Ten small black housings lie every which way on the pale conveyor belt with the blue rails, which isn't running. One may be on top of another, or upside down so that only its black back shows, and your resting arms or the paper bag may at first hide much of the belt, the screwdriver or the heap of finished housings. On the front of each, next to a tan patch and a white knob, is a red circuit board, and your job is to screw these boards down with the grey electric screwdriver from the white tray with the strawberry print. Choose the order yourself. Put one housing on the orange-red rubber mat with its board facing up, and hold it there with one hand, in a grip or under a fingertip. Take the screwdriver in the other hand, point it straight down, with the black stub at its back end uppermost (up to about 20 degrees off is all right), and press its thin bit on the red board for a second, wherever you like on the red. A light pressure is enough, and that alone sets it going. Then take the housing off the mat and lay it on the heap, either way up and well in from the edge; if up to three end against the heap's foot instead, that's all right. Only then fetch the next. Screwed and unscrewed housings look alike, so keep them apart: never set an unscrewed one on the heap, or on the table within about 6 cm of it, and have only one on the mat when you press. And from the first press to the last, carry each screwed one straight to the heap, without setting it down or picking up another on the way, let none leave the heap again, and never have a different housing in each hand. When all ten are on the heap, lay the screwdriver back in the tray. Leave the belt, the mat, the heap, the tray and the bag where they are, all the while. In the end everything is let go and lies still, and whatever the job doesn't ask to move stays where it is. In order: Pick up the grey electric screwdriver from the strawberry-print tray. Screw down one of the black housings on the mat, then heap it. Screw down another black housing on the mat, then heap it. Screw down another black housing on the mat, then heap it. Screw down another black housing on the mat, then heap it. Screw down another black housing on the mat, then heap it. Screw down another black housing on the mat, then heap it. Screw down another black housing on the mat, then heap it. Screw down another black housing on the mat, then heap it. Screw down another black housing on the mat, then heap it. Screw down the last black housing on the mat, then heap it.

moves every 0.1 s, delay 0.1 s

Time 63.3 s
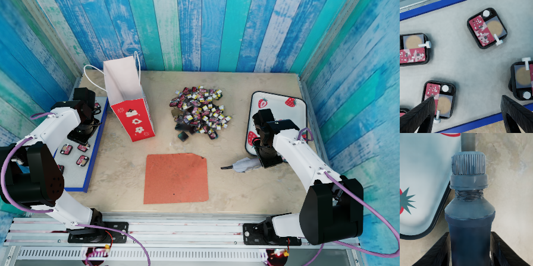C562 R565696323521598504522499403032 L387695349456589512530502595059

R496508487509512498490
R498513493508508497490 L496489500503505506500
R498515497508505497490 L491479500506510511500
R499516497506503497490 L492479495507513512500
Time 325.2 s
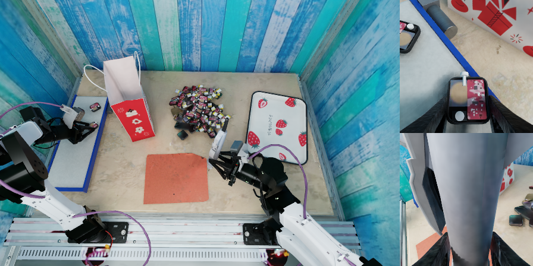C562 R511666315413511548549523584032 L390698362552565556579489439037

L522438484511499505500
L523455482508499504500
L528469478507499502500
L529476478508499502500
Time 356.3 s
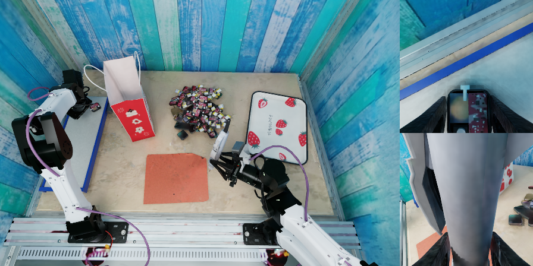C562 R512666315413510548549523584032 L368703383452584524546501589038

L506507496497501497495
L506507496497501497495
L506507496497501497495
L508493489495502497509
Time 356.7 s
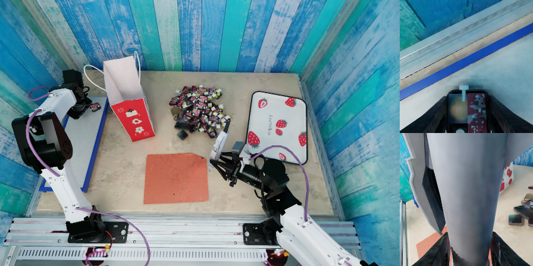C562 R512666315413510548549523584032 L367703383452584524546501589037

L510480482492502496500
L511468476489502496500
L512454478491504495500
L511441488498506495500
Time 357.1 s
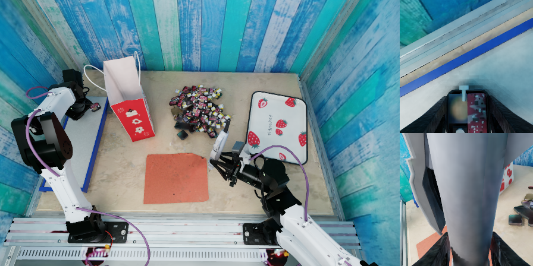C562 R512666315413510548549523584032 L369702379454587517546507588037

L510431497504508496500
L516427495510514496500
L521424490515519496500
L525430479516522496500
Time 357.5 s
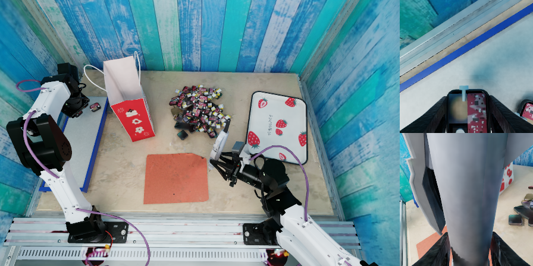C562 R512666315413510548549523584032 L372693376460590517553507585037

L525439475516523496500
L521451482515521497500
L520457483515520497500
L521459481515520498500
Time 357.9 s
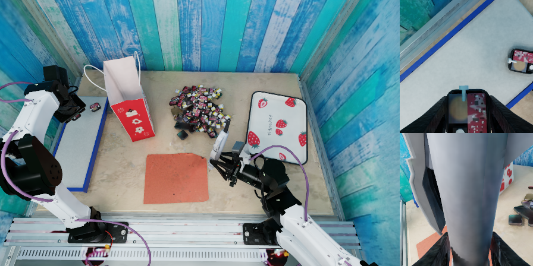C562 R512666315413510548549523584032 L379683365470591529567499574037

L522460479515520498500
L525459479517520499500
L527460480518521499500
L527465482517520500500
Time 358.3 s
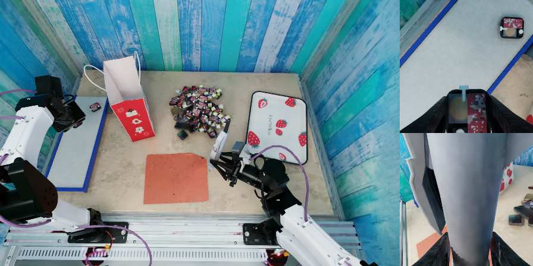C562 R512666315413510548549523584032 L385679356478591536577493564037

L530468483518520500500
L532472483519520501500
L532474485518519501500
L535475487519520502500
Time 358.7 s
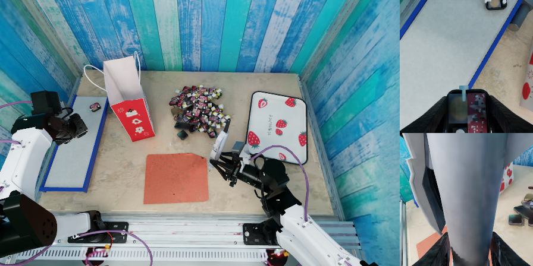C562 R512666315413510548549523584032 L393678344487589545586487550037

L537477489521521502500
L534480490519519502500
L536481491520519502500
L538482494522520502500
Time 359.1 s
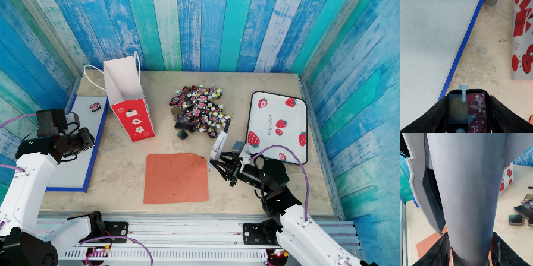C562 R512666315413510548549523584032 L403679336495585552592484535037

L535484495520518502500
L536484497521517502500
L538485500523516502500
L534485502522514502500
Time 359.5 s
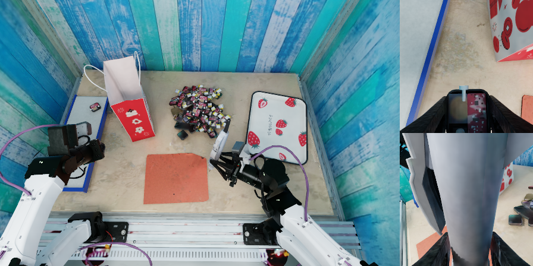C562 R512666315413510548549523584032 L414683330503580559597483518037

L534484504522513501500
L535481509524512500500
L536482509523511499500
L537481511523511498500
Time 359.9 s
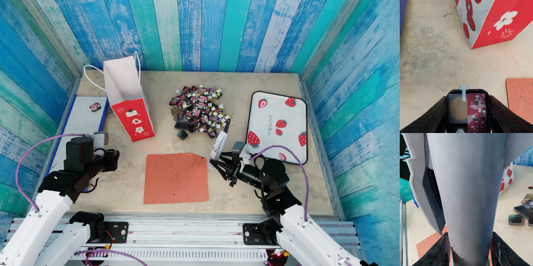C562 R512666315413510548549523584032 L426689326513575564599484499037

L538480514523511497500
L540480514522512496500
L543480515522514496500
L545480516521514496500
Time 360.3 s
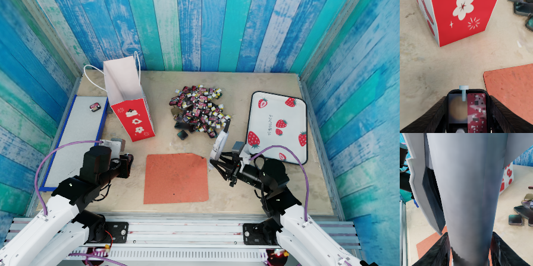C562 R512666315413510548549523584032 L437693325522570568597486482037

L543480515520514496500
L545480514520515496500
L547476514522517495500
L543472514522516494500
